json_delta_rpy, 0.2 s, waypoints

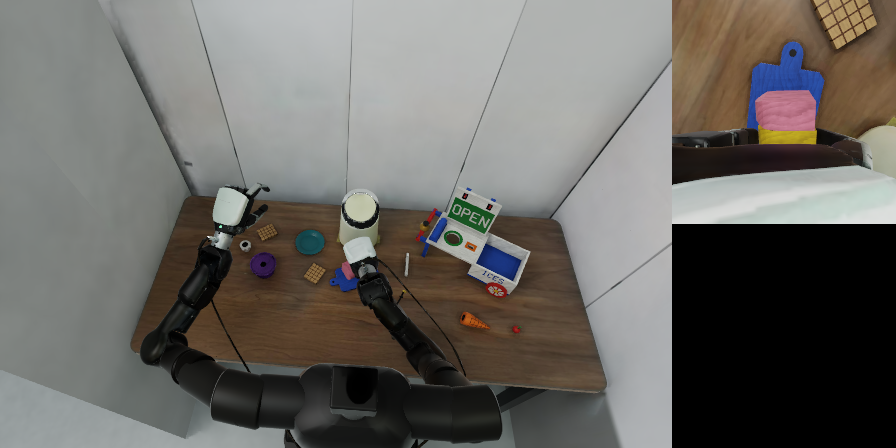R 456 -2 65, 3 4 -100, 87 50 4, 49, tips -43 120 172, -42 194 164, -32 123 99, -54 126 97, -74 129 93. L 517 260 314, 67 -55 -50, 50 -15 85, 38, tips 11 124 180, 13 184 175, 16 127 110, 35 129 106, 53 131 102. Camera -137 25 1165, 57 4 -82, 6 -100 0

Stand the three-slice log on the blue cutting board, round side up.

{"right": {"position": {"x": 0.8, "y": -5.2, "z": -9.4}, "rotation": {"roll": -1.6, "pitch": 0.6, "yaw": -1.6}, "grip": 0.00, "thumb": {"thumb_x": -0.1, "thumb_y": -0.6, "thumb_z": 0.1}, "index": {"index_x": 0.0, "index_y": -0.1, "index_z": 0.0}, "middle": {"middle_x": 0.0, "middle_y": 0.0, "middle_z": -0.1}}, "left": {"position": {"x": 0.1, "y": 0.3, "z": 0.3}, "rotation": {"roll": -0.1, "pitch": 0.0, "yaw": 0.0}, "grip": 0.46, "thumb": {"thumb_x": 0.0, "thumb_y": 0.3, "thumb_z": -0.1}, "index": {"index_x": 0.0, "index_y": -0.2, "index_z": 0.0}}}
